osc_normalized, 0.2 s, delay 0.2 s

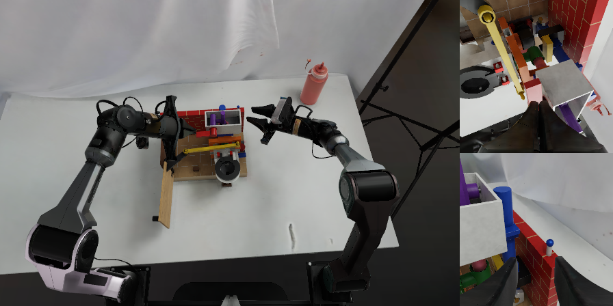R 468 -89 202, 44 87 -23, 89 -45 4, 31. L 378 94 267, 30 -57 -76, 93 -1 38, 0. Camera -7 -10 940, 42 0 -91, -3 -100 -1

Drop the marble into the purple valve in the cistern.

[0.025, 0.020, -0.003, 0.005, 0.009, -0.006, 0.39, 0.003, -0.017, 0.029, -0.008, -0.051, -0.011, 1.00]
